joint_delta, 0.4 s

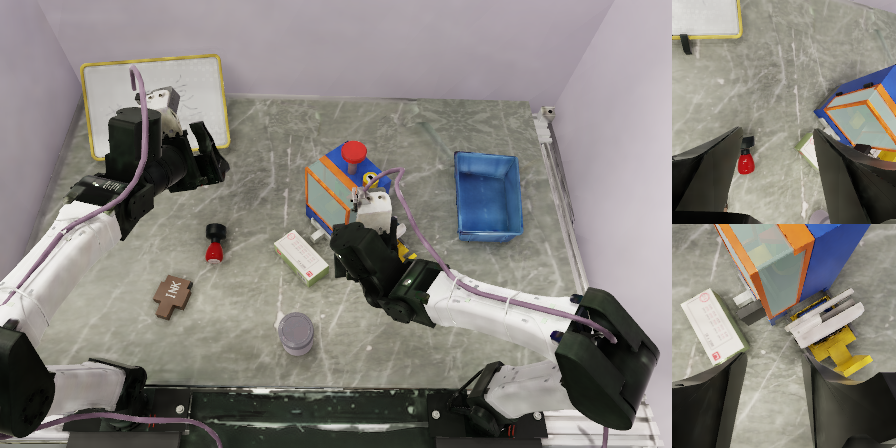R joints 54 76 42 -8 36 28, 266 -82 123, 83 15 -53, 17 -98 0, 54. L joints -14 74 59 -17 2 -22, 371 194 222, 82 -25 -51, -6 -93 36, 71. Camera -175 -14 938, 52 -3 -86, 1 -100 4

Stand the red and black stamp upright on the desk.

R586606587491559572501 L466579659332473409499
